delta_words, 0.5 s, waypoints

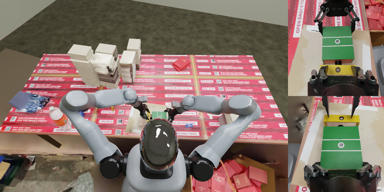R 132 1148 560, -53 85 2, 2 -1 100, 92. L 18 1093 561, 43 90 -3, -7 -1 -100, 61. Camera 1192, -1 83 56, 100 2 0

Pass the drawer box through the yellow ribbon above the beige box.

R left 6 down 3 tipaway 0 close 41 L left 2 up 1 away 4 tipaway 0 close 1
